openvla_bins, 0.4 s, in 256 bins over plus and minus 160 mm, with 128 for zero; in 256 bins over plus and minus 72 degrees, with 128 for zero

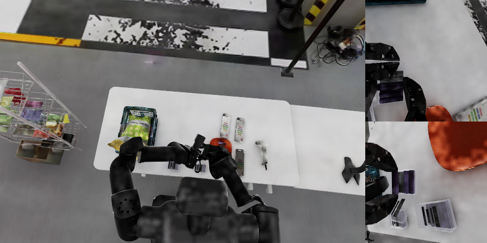R 78 186 1413, -57 6 82, -41 84 -35, 48. L 33 166 1419, -5 -11 99, 88 46 10, 2. Camera 1457, 1 -37 -93

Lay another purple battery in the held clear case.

127 129 132 128 128 128 115 128 128 128 128 128 128 0
